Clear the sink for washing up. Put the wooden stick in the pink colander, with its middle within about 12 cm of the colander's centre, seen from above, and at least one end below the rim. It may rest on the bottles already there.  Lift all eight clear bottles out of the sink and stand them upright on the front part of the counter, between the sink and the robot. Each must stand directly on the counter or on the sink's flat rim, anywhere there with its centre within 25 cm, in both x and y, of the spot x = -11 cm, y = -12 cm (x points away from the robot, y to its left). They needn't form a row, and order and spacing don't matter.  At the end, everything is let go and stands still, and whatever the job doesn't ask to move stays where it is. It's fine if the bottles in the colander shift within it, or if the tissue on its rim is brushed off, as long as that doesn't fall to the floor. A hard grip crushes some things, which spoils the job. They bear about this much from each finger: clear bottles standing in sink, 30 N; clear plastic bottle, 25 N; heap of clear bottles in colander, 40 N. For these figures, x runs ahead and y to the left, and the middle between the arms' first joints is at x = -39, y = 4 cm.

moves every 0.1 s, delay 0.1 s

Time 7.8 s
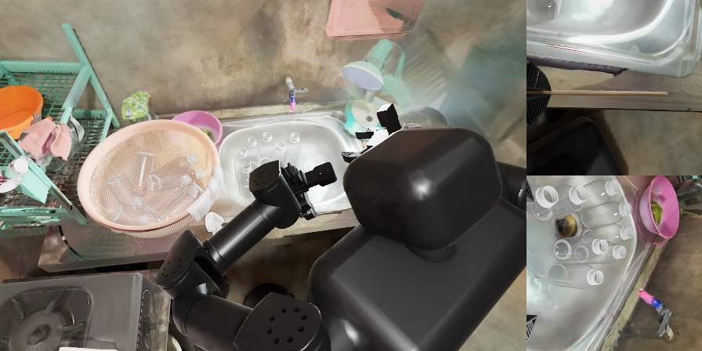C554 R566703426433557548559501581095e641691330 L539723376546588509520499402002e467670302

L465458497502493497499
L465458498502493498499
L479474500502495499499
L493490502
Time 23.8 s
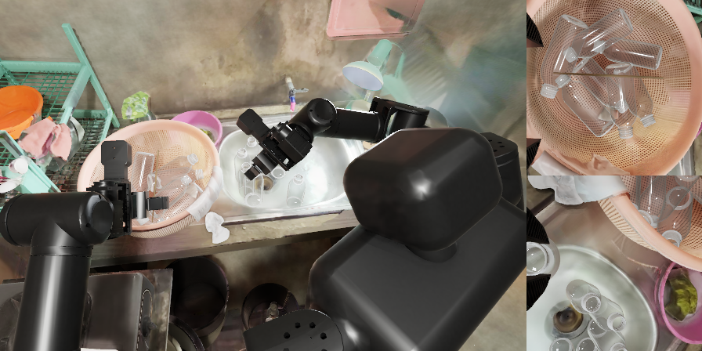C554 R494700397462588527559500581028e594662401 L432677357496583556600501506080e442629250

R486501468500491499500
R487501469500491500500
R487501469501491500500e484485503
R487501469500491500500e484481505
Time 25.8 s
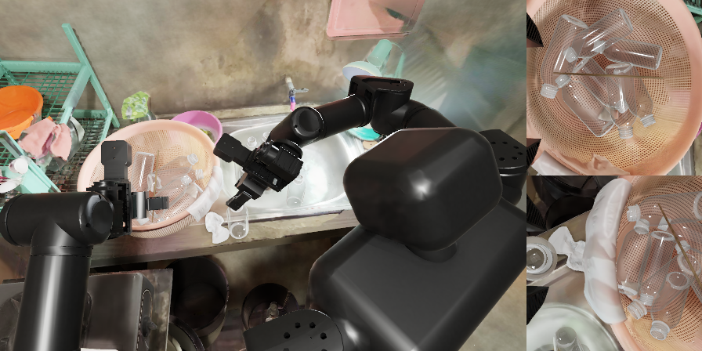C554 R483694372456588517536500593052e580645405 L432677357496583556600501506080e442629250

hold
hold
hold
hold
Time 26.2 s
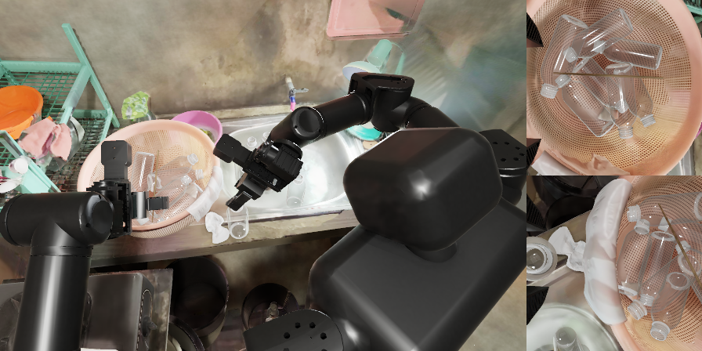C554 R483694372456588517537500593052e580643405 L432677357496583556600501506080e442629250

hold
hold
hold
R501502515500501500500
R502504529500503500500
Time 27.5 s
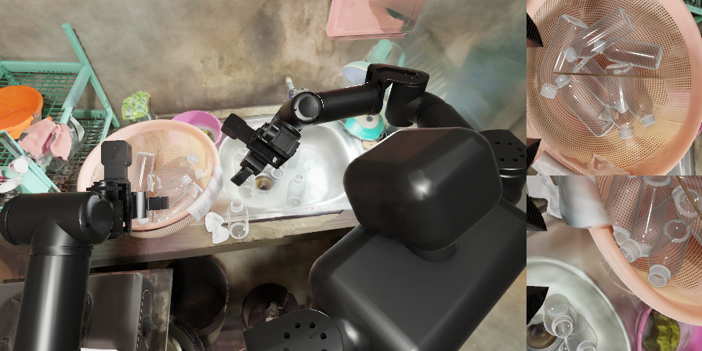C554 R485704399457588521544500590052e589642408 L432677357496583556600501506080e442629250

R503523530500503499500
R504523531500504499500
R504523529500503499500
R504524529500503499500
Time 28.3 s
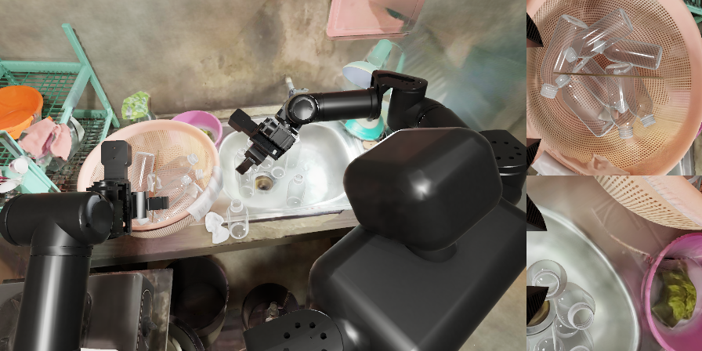C554 R487720420459588523550500587052e591646407 L432677357496583556600501506080e442629250

R501511514500502499500
R501509511
R501508508
R502506507
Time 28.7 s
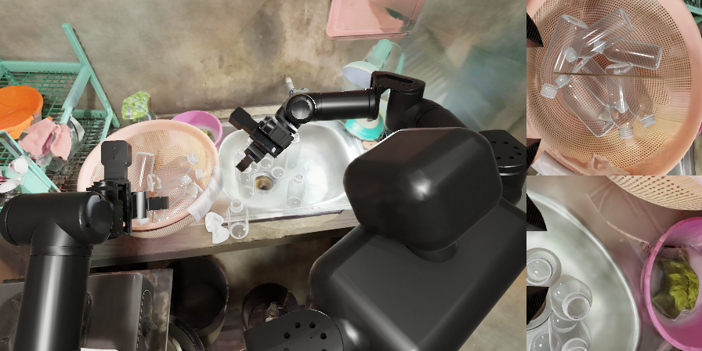C554 R488723424459588524551500586052e590647407 L432677357496583556600501506080e442629250

R501505506
R501505505500501500500
R501505505
R501505505
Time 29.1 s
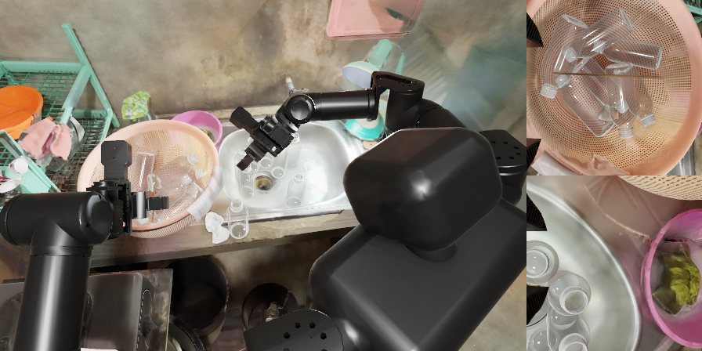C554 R488725427459588524552500586052e590647407 L432677357496583556600501506080e442629250

R501504505
R500503503
R500502501
hold
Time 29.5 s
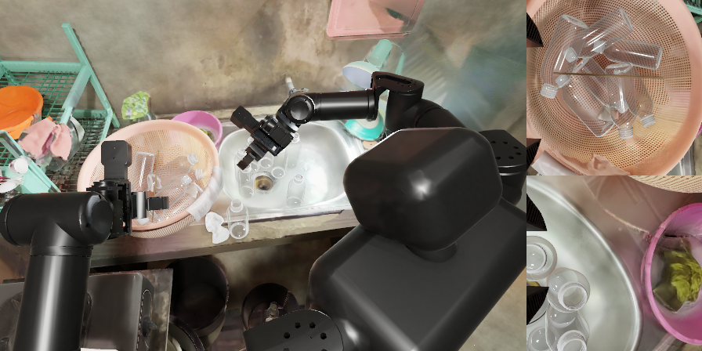C554 R488726428460588524552500585052e590647407 L432677357496583556600501506080e442629250

hold
R501513500500501500494
R501524499500501500494
R503525498500500499492
R501517499500500499495
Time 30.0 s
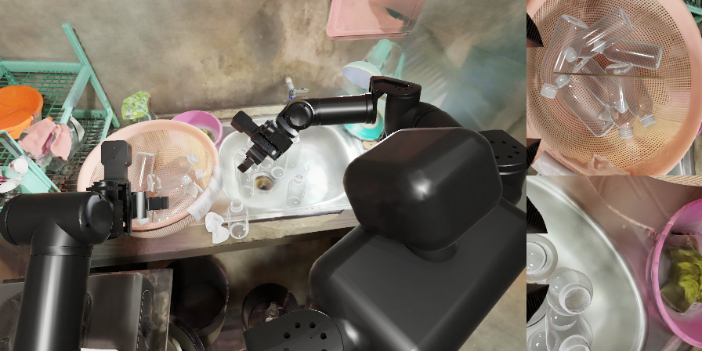C554 R488733428460588525552500585046e589650406 L432677357496583556600501506080e442629250

R500508500500500500488
R500505500500500500489
R501503501500500500488
R501502500500500500488
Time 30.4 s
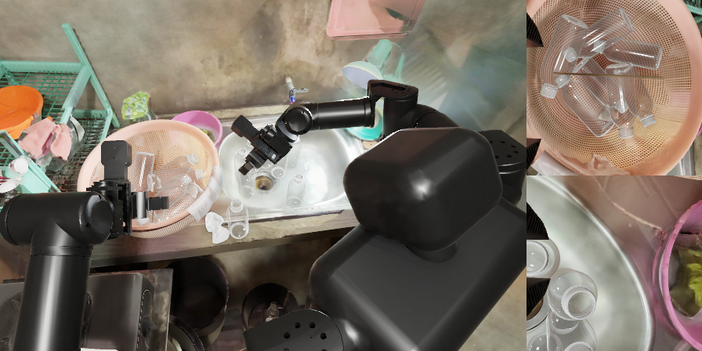C554 R488735428460588525552500585034e588651405 L432677357496583556600501506080e442629250

R500499500500500500488
R500497500500500499492
R508481496500500500493
R514465492500500500494
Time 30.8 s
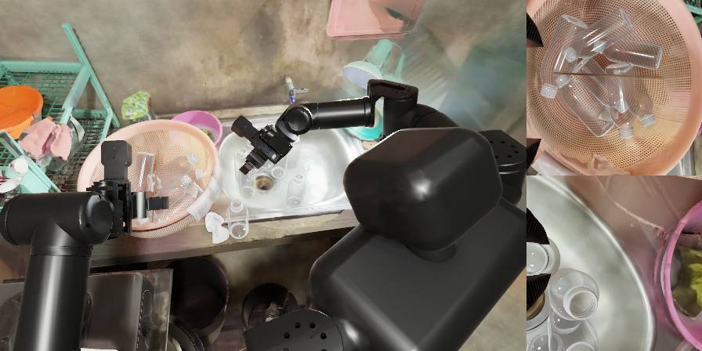C554 R490733427460589524552500585028e591650406 L432677357496583556600501506080e442629250

R520459489501500501494
R521460485501500501504e530497505
R524463484e530498503
R523463482
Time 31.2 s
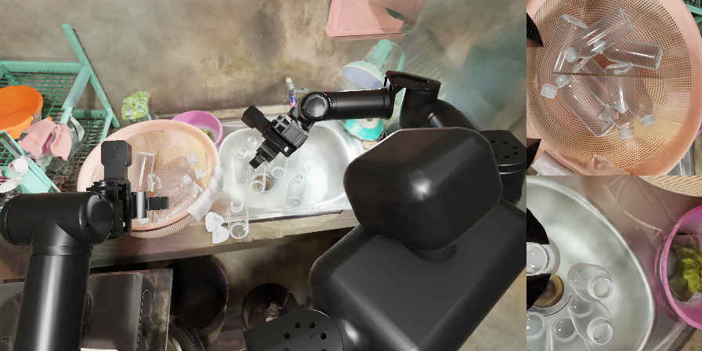C554 R500717422461589525553499585028e602646408 L432677357496583556600501506080e442629250

R524463484
R524463484
R519469488
R515476491
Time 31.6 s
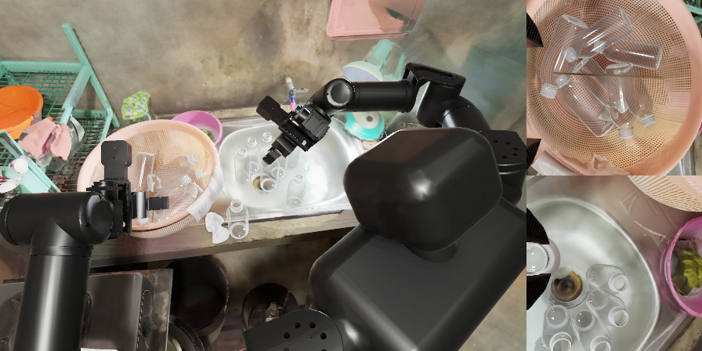C554 R510703415461589525553499585028e612643409 L432677357496583556600501506080e442629250

R508487495
R501494499
hold
hold
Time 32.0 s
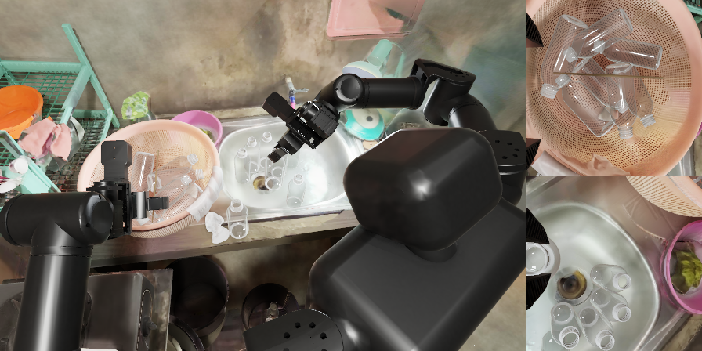C554 R512700414461588525553499585028e614641409 L432677357496583556600501506080e442629250

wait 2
R496499486500498500500
R492500471500496500500
R490502462499494500500
R491503463499495500500
R491502464500495500500
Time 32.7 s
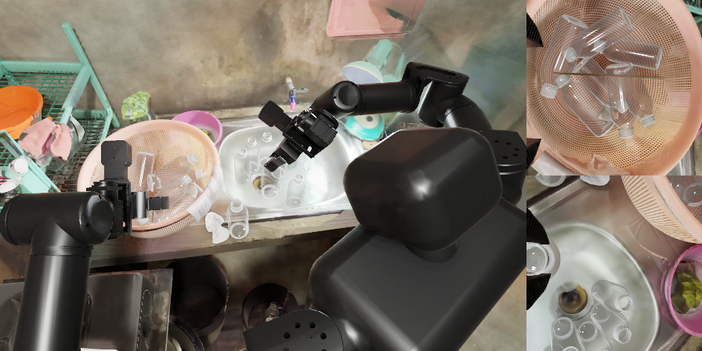C554 R508700401459588523548499588028e610643409 L432677357496583556600501506080e442629250

R491502464500495500500
R491502464500495500500
R491502463499495500500
R492502463499495500500
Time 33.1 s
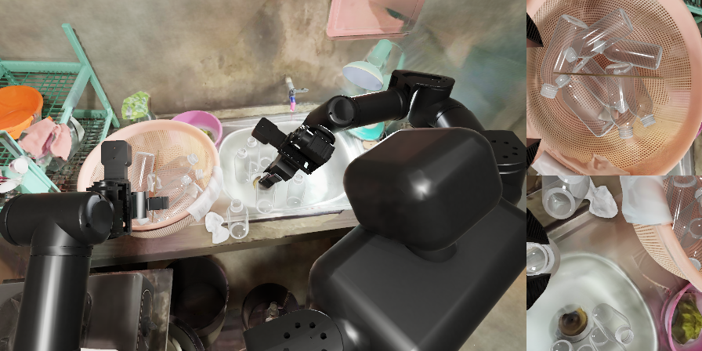C554 R504700389457588521543499590028e605646409 L432677357496583556600501506080e442629250

R492508466500495500500
R493513468500496499500
R497510480
R499507492e497494502
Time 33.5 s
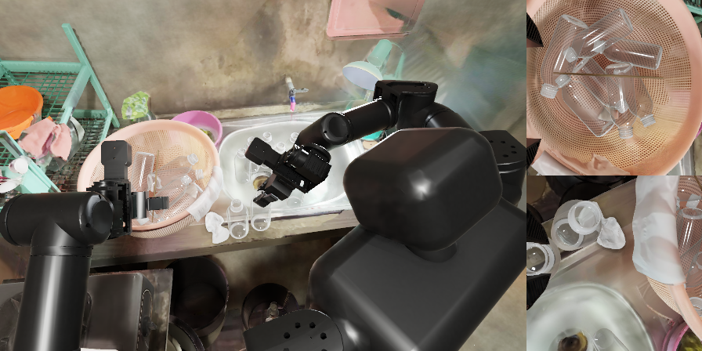C554 R500702376456588518537499593028e598649407 L432677357496583556600501506080e442629250

R500507500e501491503
R501505501500499500508
R501503501
R501501501500500500515
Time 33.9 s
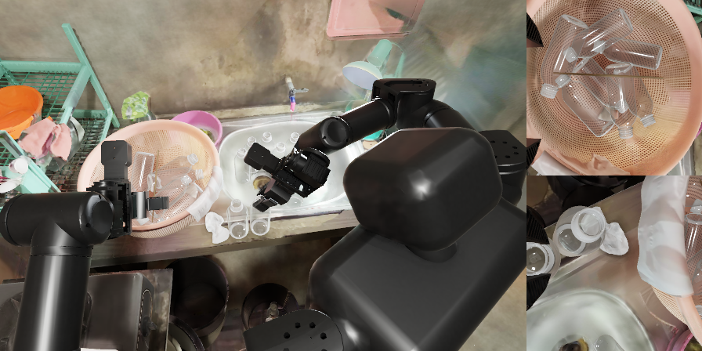C554 R500704375456588517536500593028e597648408 L432677357496583556600501506080e442629250

R501501501501500500515
R501494501501500500519e499488503
R501487500500500500512e498484505
R499474502500500500509
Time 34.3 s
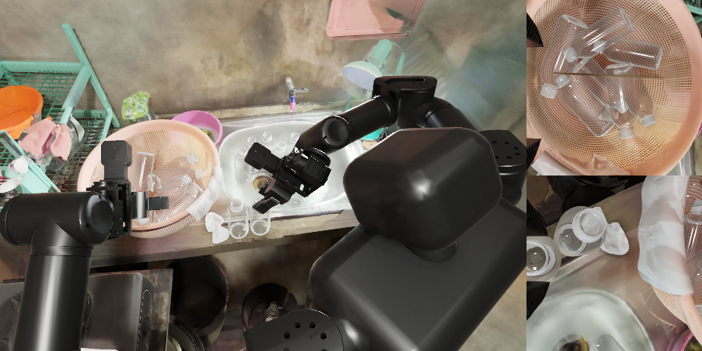C554 R500702375456588517537500593048e597645409 L432677357496583556600501506080e442629250

R500467501500500500505
R498477502
R499492501
hold
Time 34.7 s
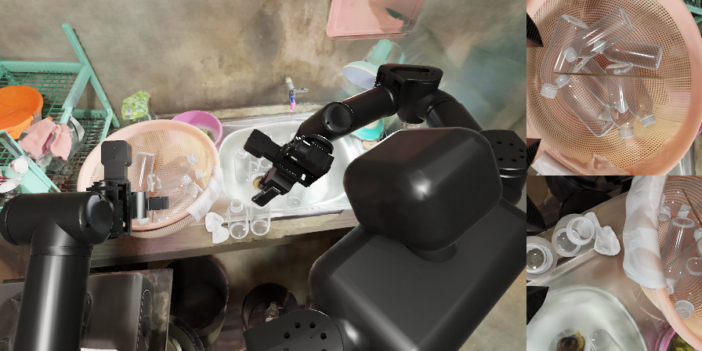C554 R500694375456588517537500593052e596640410 L432677357496583556600501506080e442629250

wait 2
R497502515501505500500
R493504530501509500500
R492506537500511500500
R492509536500510500500
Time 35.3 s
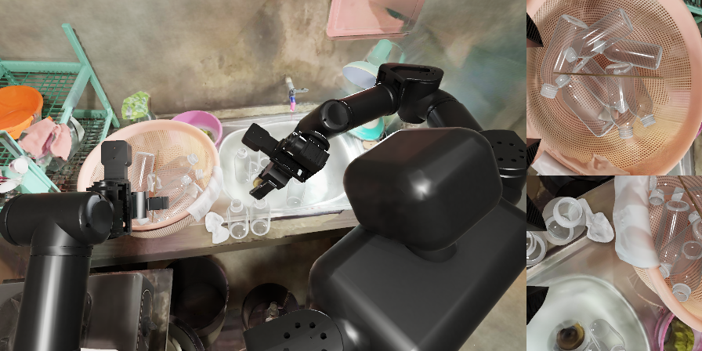C554 R498695384458588522545500589052e597640410 L432677357496583556600501506080e442629250

R492512535500510500500e499496501
R492514534499510499500e498496500
R493515534500510499500
R492517532500510500500
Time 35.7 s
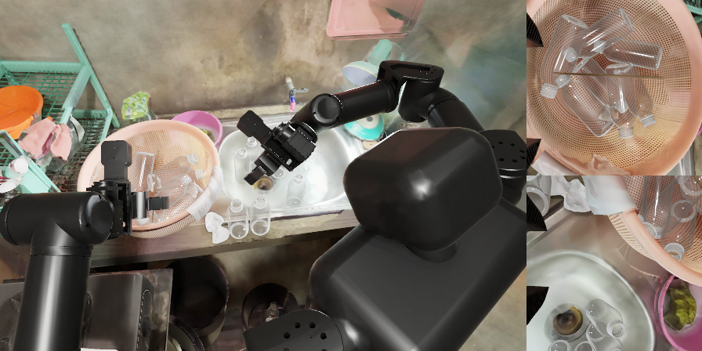C554 R495699397461588527556500583052e597639410 L432677357496583556600501506080e442629250

R493520531500509500500
R493520531500509500500
R494519531500509499500
R494519531500509499500
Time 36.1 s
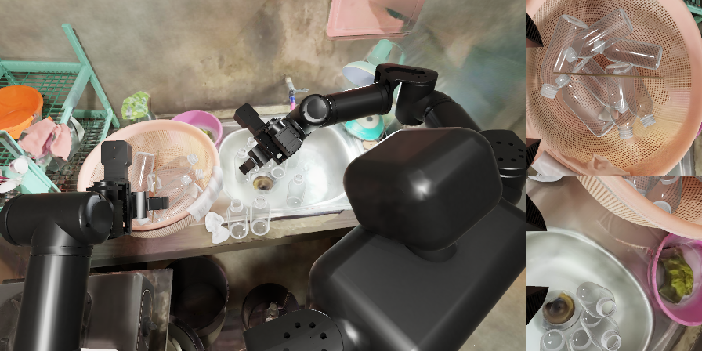C554 R492706410465588532566500575052e595642409 L432677357496583556600501506080e442629250

R493519531500509500500
R493520531500509500500
R494520531500509500500
R494520531500509499500
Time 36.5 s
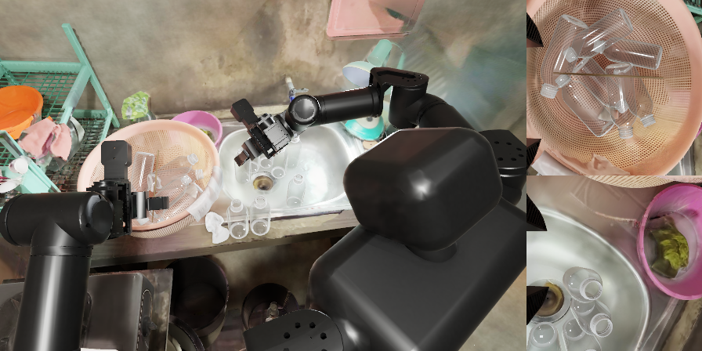C554 R489714424469588536576500565052e590644408 L432677357496583556600501506080e442629250

R494520531500509499500
R494518529500509500500
R497512519500506500500e491509494
R498510515500504500500e491509494
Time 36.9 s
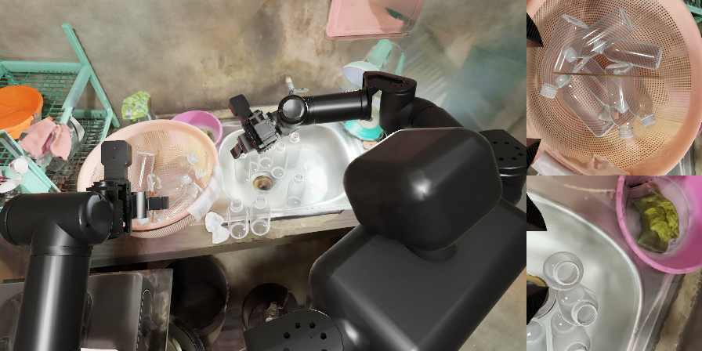C554 R487720434473588539582500557052e584646406 L432677357496583556600501506080e442629250

R496510514499504500500
R497509515500505500500
R498507512500504500500
R499507509
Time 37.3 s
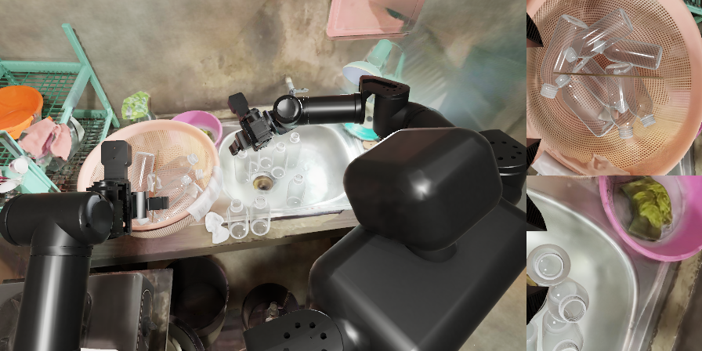C554 R485723440476588541586500551052e581648404 L432677357496583556600501506080e442629250

R499506507500502499500
R499504506
R498503506500502500500
R499503506
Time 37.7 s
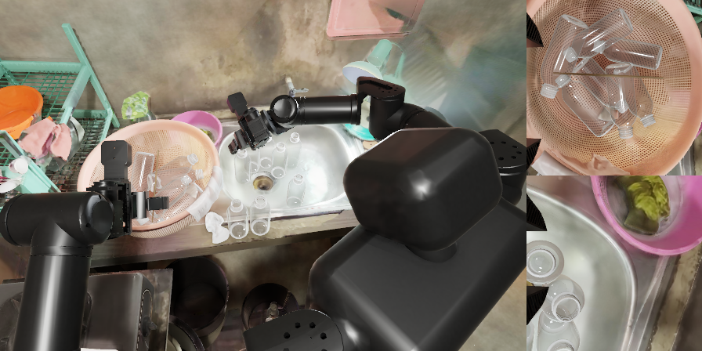C554 R485725442477588541587500550052e578648403 L432677357496583556600501506080e442629250

R499503505
R499504506500502500500
R500502504
hold
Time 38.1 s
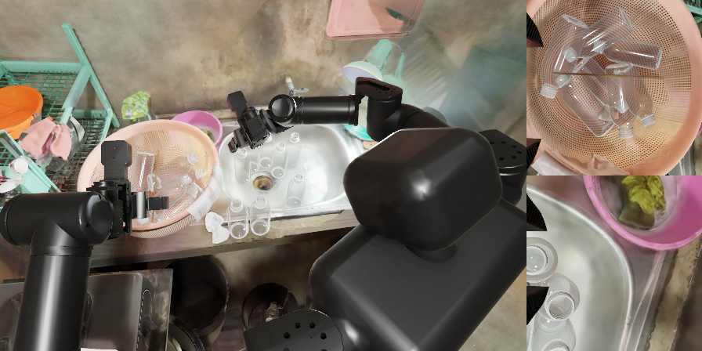C554 R484726445478588541588500547052e577648402 L432677357496583556600501506080e442629250

hold
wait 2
R501513500500500500494
R502524500500500500494
R503524499500500499492
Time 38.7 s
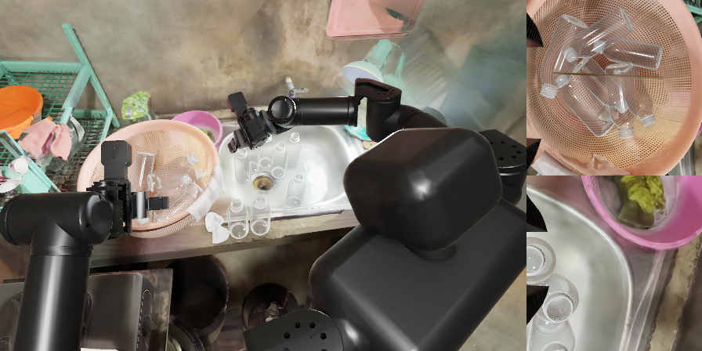C554 R485731445477588541588500547048e576650401 L432677357496583556600501506080e442629250

R501517499500500499495
R500509500500500500488
R500505500500500500489
R500502501501500500488
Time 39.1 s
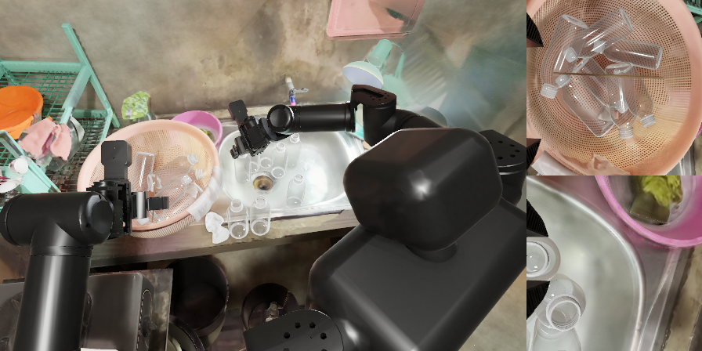C554 R485735445478588541588500547037e575652400 L432677357496583556600501506080e442629250

R500501500501500500488
R500499498500499500488
R500497500500499500492
R499481491500497500493
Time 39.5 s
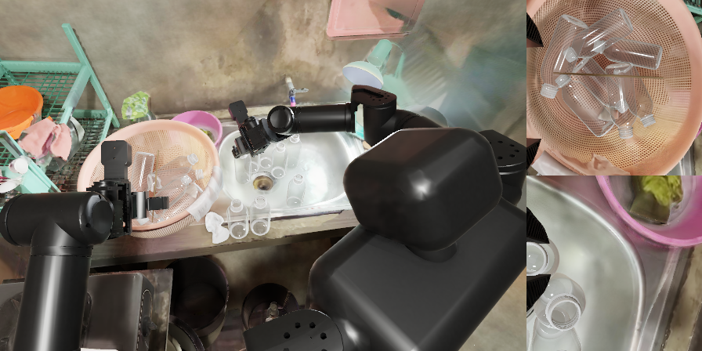C554 R485735445478588542588500548029e577651401 L432677357496583556600501506080e442629250

R498465482500494500494
R495458474500491501494
R496460470500490501504
R496462467500490501500e513497506
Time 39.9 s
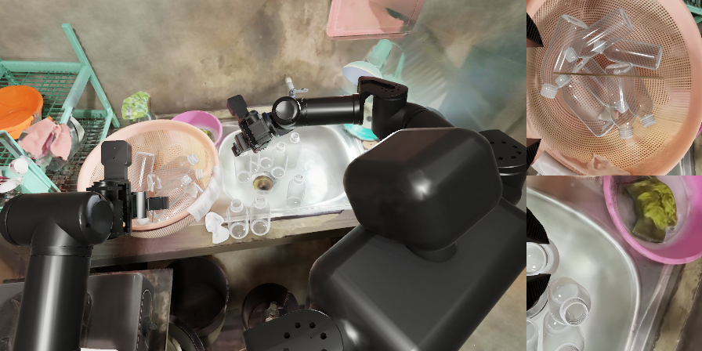C554 R485721435474588539583499556028e582648404 L432677357496583556600501506080e442629250

R496462468500490501500e510498504
R496463467499489501500
R497463468500489501500
R497468475501491501500
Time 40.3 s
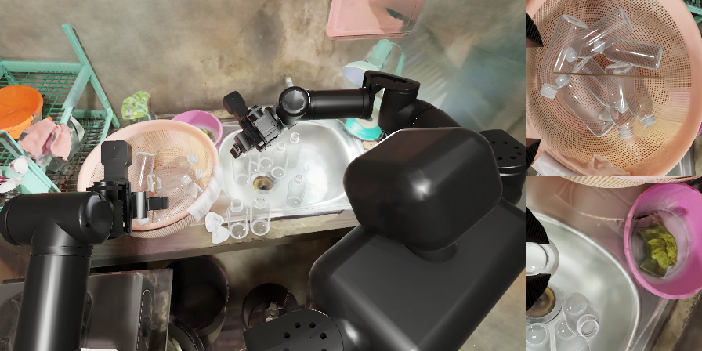C554 R484706422469589534573500568028e585645406 L432677357496583556600501506080e442629250

R497475480500493501500
R498487491500496500500
R499495498
hold
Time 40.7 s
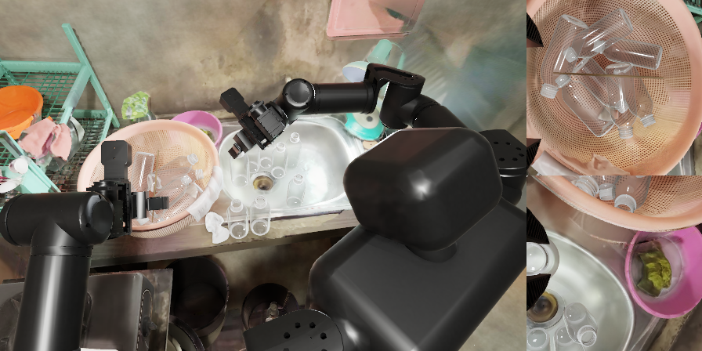C554 R484700417466588532569500573028e586642407 L432677357496583556600501506080e442629250

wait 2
R499500491500493500500
R499500483500485500500
R499500481501482500500
R499500482501482500500
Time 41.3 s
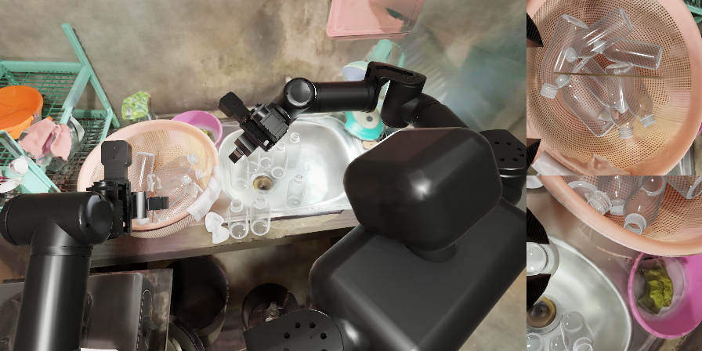C554 R483700411461588526555500584028e586641408 L432677357496583556600501506080e442629250

R499500480500482500500
R500500481500482500500
R500500481500482500500
R500500481500483500500
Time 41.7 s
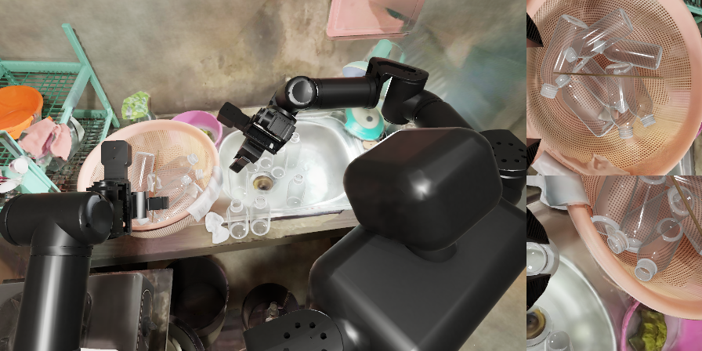C554 R483701402456588514530500595028e586639408 L432677357496583556600501506080e442629250

R499499481500483501500
R499499479500482501500
R499498479501482500500e495502498
R498498479501482500500e494501498
